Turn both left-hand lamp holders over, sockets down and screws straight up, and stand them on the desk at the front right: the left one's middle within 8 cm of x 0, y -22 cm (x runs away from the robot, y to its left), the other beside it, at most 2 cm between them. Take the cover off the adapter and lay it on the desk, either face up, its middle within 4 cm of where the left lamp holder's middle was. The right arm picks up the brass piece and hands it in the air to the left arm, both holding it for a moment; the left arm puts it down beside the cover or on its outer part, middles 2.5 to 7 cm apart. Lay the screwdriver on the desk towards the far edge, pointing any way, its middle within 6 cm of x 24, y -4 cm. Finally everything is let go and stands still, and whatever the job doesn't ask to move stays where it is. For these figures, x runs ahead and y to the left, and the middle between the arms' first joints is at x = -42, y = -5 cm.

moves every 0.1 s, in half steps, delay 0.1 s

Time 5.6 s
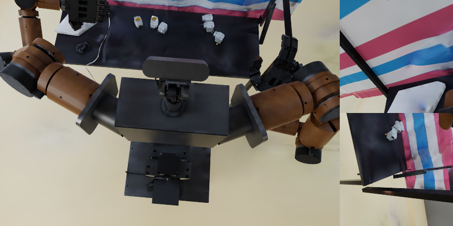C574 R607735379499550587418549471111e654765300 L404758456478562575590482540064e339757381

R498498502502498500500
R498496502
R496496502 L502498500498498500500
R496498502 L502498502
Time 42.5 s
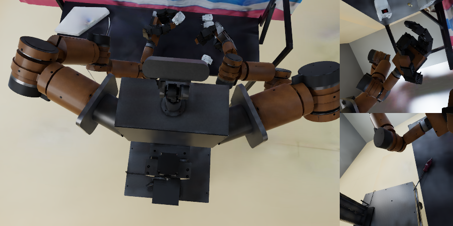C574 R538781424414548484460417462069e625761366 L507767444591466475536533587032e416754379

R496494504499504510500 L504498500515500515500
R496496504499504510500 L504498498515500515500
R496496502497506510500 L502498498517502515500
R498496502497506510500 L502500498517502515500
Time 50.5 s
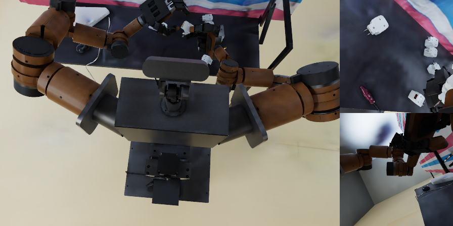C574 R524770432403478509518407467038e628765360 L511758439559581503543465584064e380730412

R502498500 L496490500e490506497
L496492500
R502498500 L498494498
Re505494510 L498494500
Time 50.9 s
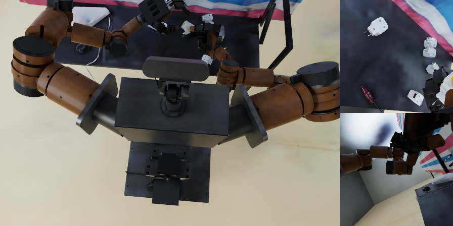C574 R524769432403478509518407467038e628764360 L510756439559581503543465584064e378730412

R502500500e505494512 L498496500
R502498500 L498496500
L498494500
R502500500 L498494500
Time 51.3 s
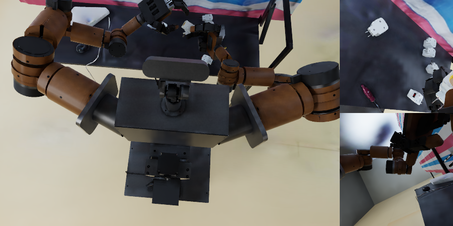C574 R525769432403478509517407467038e629764361 L510755439559581503543465584064e378730413

R502498500 L498496500
L498496500
R502498502 L500496500e494508496
L500496500e494510494
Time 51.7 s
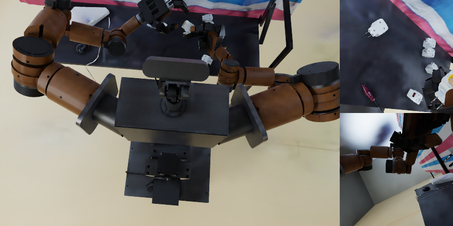C574 R525769432403478509517407467038e629764361 L509754439559581503543465583064e377729413

L498496500
R502498500 L498496500
L498496500
L498496500
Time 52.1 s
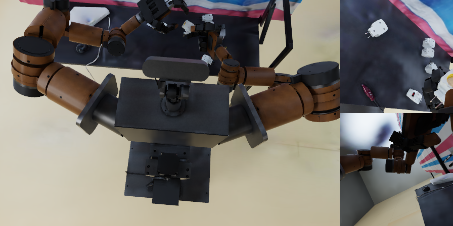C574 R525769432403478509518407467038e629764361 L509754439559581503543465584064e376730413

R502498500 L498496500
hold
hold
hold
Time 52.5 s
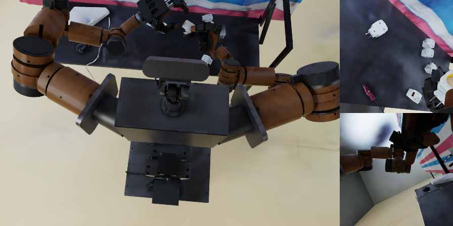C574 R525769432403478509518407467038e629764361 L509753439559581503543465584064e375729413

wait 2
R498504500500498496500e496500502
R492516503501496488500e488496505
R485528507502496478500e477494510
R479538508504492470500e465490515
R477546510503490462500e459488517
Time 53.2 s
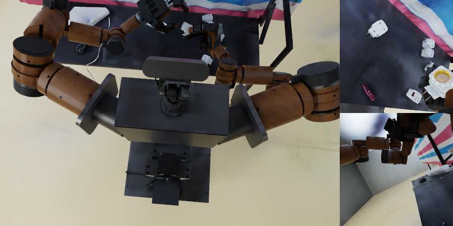C574 R523774433400492505506406466038e626763363 L509753439559581503543465584064e375729413

R481552512502490454500e449484518
R483550511502488452500e445480518
R489550511502488448500e445476518
R499544510500488446500e443474516
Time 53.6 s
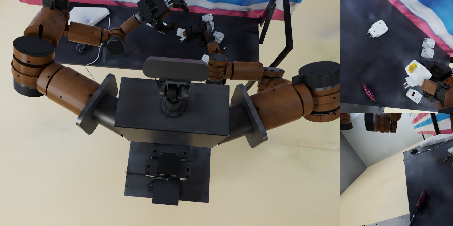C574 R520786436405530496474411464038e615759367 L509753439559581503543465584064e375729413

R507536510498488448500e447474512
R513528507498490452500e451474510
R516520505499490456500e454474508
R518512503497492460500e460476507
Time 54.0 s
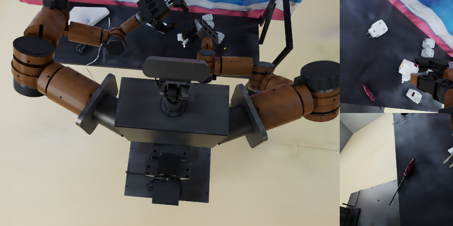C574 R522795437425565487444427461038e603753370 L509753439559581503543465584064e375729413

R518506501496496468500e464478505
R514500501498496478500e476484502
R508500501499498488500e488492501
Re494496500
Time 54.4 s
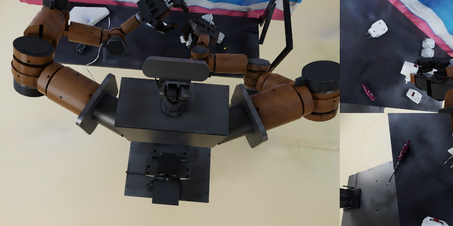C574 R526796437442580483430440460038e597749370 L509753439559581503543465584064e375729413

hold
hold
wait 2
R504504496501496492500e498498500
R515514489502486476500e496496500
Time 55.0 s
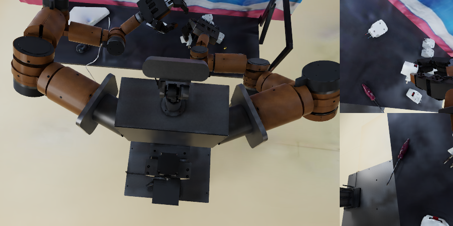C574 R527797437444581482429442460038e596748370 L509753439559581503543465584064e375729413

R531524482505476456500e494496498
R544528478505472441500e490494497
R555522482507470433500e490494497
R561514487509470431500e490496497
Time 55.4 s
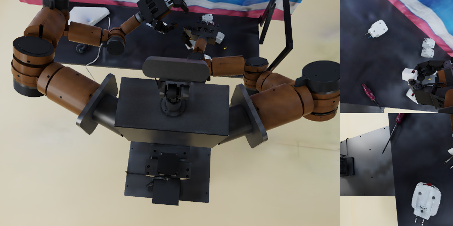C574 R535802433482596478422473444038e595748370 L509753439559581503543465584064e375729413

R558504493507476437500e492496497
R546498498506484449500e492496497
R526496502506490471500e496498498
R508498501503496490500e500500500
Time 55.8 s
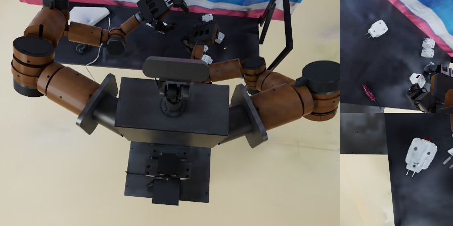C574 R546803432528595483428509431038e593747370 L509753439559581503543465584064e375729413

hold
hold
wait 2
R498504498498502500500 L498502500504502500500
R498508498 L496506500506502502500
